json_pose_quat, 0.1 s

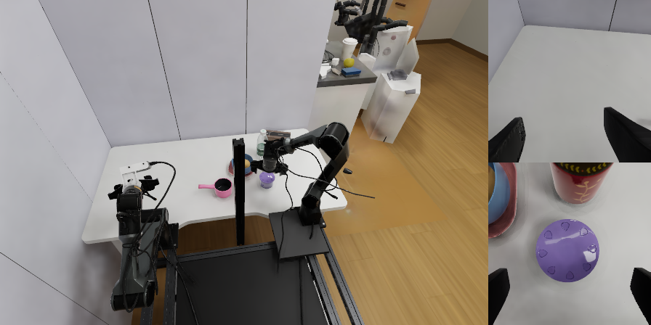R 212 -179 113, 36 -11 -93, -29 -96 0, 106. L 102 355 259, 83 19 -53, 24 -97 2, 73. Camera -554 60 963, 70 -11 -70, -16 -99 0
{"right": {"position": [0.212, -0.179, 0.113], "rotation": [0.027, 0.971, -0.144, 0.188], "gripper": 0.106}, "left": {"position": [0.102, 0.355, 0.259], "rotation": [0.048, -0.868, -0.111, -0.482], "gripper": 0.073}}

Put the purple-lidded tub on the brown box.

{"right": {"position": [0.216, -0.180, 0.104], "rotation": [0.027, 0.971, -0.146, 0.188]}, "left": {"position": [0.102, 0.355, 0.258]}}
